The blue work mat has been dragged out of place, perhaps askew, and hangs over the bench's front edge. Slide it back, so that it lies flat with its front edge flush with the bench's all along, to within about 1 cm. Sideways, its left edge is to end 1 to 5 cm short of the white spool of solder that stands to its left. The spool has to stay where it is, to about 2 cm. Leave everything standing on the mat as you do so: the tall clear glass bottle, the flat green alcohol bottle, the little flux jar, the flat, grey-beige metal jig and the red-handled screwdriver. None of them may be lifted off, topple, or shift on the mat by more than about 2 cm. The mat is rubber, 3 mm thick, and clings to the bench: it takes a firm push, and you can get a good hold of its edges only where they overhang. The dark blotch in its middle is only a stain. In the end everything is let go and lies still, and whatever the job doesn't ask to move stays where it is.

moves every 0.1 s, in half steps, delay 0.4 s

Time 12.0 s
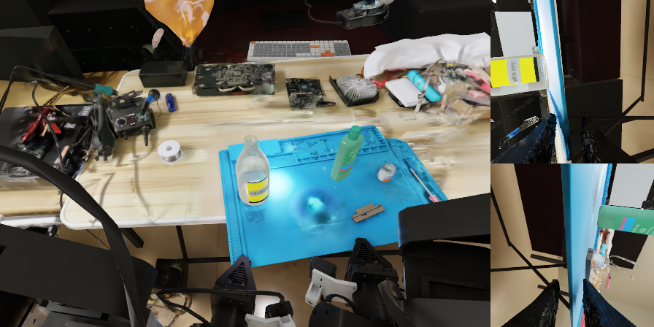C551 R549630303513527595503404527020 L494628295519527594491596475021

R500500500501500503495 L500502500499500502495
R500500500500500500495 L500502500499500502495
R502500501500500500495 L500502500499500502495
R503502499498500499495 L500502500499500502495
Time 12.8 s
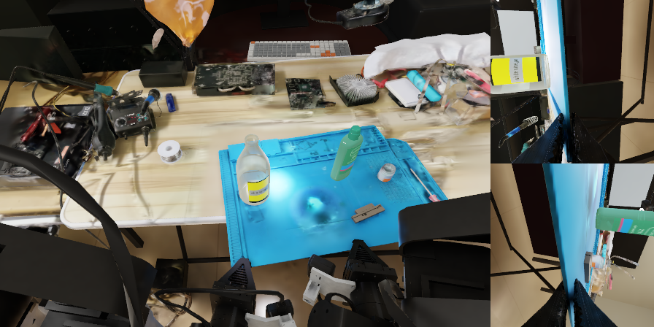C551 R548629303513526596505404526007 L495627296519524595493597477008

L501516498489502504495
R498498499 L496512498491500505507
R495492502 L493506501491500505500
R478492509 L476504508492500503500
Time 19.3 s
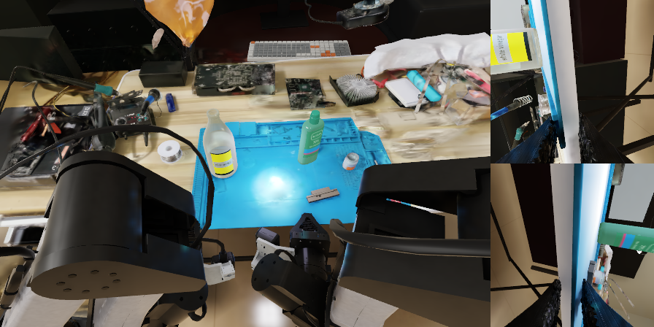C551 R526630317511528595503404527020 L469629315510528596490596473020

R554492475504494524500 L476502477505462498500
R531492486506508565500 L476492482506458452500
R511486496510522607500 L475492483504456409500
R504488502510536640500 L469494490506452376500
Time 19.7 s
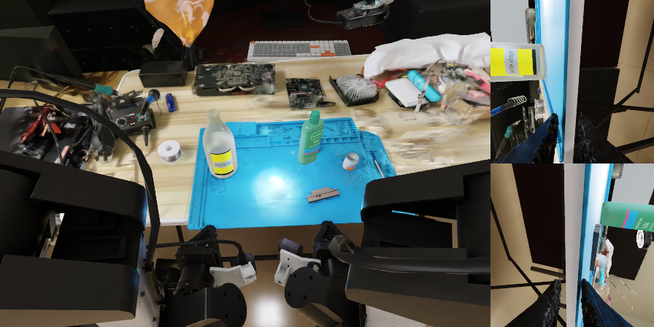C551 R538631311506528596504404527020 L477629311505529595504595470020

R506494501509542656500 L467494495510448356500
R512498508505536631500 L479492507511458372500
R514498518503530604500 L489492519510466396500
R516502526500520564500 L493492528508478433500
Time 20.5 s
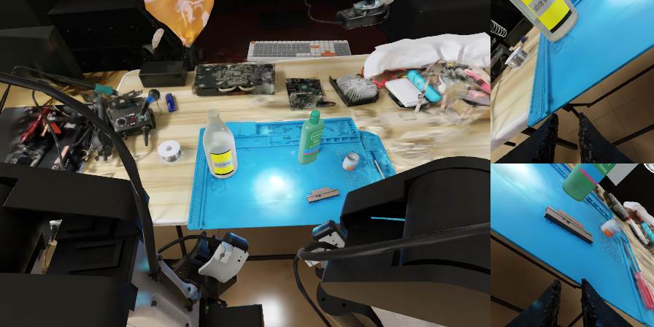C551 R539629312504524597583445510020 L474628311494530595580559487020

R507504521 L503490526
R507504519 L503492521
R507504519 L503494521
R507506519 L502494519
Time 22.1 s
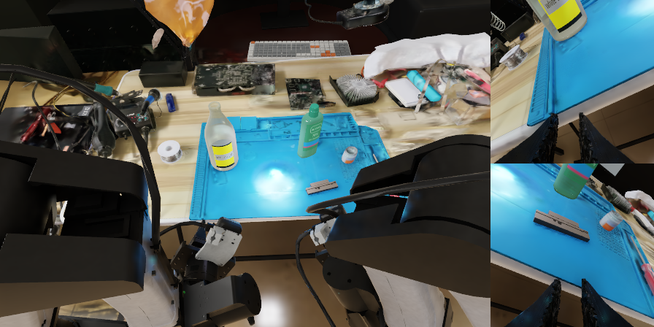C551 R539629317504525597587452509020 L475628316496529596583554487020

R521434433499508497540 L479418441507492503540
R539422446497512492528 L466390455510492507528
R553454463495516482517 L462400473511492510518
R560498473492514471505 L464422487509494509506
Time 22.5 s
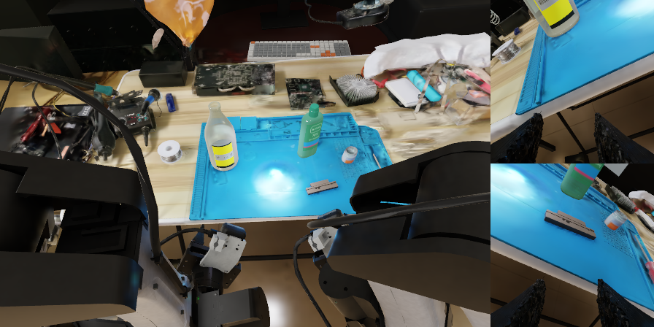C551 R535626312499525597589455513066 L479628310498532595587547486066

R555530482490510466500 L468452498507496512500
R539524488494508475500 L473470500507498512500
R529510492498506486500 L484474501506500510500
R523506493501506489500 L491476500505502507500
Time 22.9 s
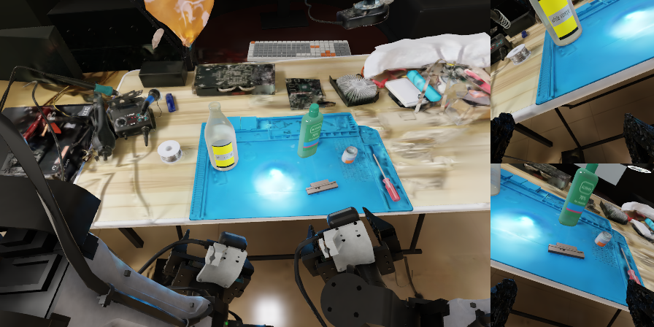C551 R535614306499524597592462510093 L478618304496531595589545489093

R521504493502506492500 L496478500505502507500
R519502493502504492500 L497478501505502504500
R515502496501504494500 L499482502505502504500
R512502497 L502486501
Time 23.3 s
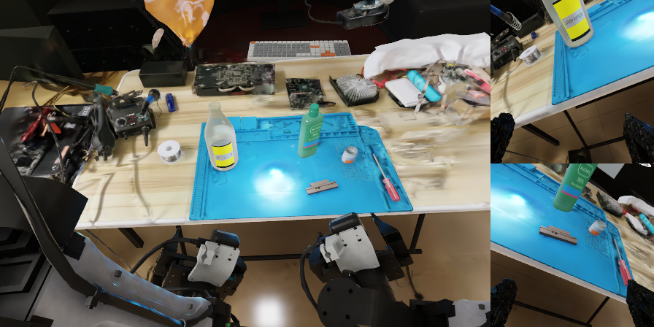C551 R538616305502527596589455510093 L475617305493530595587548491093

R507500499 L504492502
L504494502
L504496502
hold
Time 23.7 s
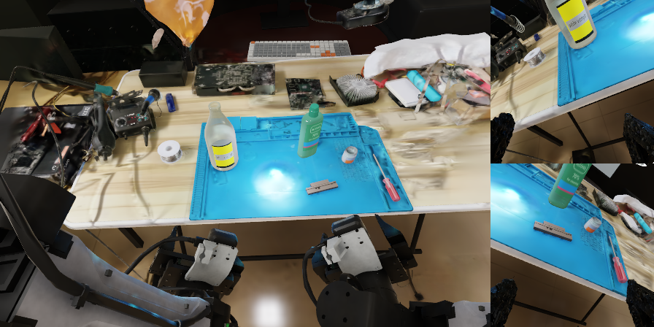C551 R540617305505526596588452508093 L474615304492529595586550491093

hold
hold
hold
hold
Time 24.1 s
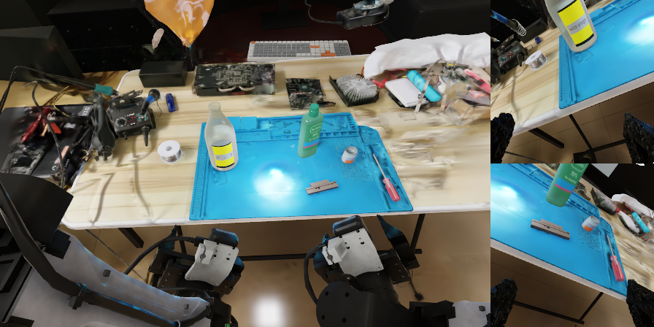C551 R540617305506526596587452508093 L475614305493528596586550492093

hold
hold
hold
hold
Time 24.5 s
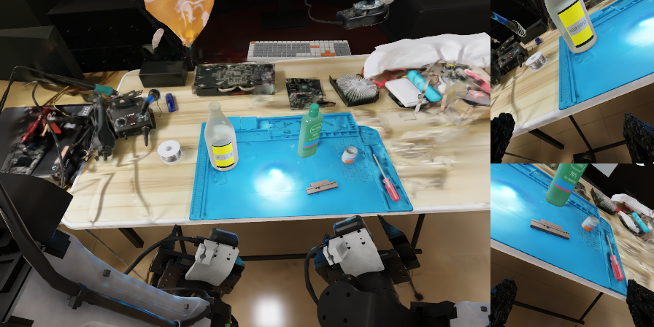C551 R540617305506526596587452508093 L475614305493528596586550492093

hold
hold
hold
hold
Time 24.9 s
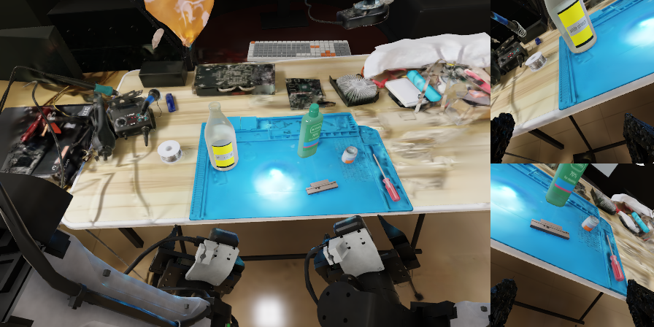C551 R540617305506526596587452508093 L475614305493528596586550492093

hold
hold
hold
hold
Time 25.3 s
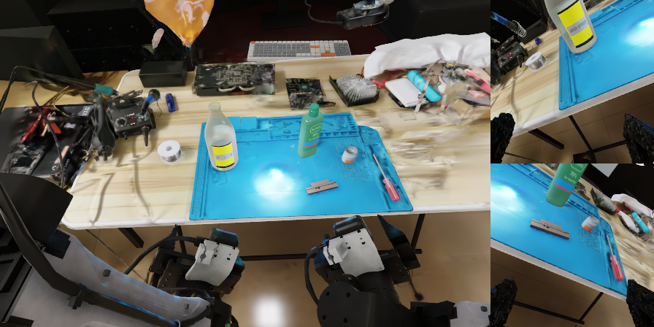C551 R540617305506526596587452508093 L475614305493528596586550492093

done
